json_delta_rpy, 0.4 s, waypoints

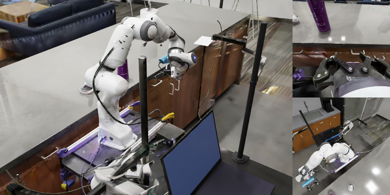R 613 111 30, 1 80 -60, 100 0 2, 87. Camera -980 -1005 1029, 68 52 -52, 61 -79 0

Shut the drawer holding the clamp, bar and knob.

{"arm": {"position": {"x": -8.5, "y": -10.2, "z": -2.2}, "rotation": {"roll": -0.7, "pitch": 0.9, "yaw": 0.6}, "grip": 1.00}}
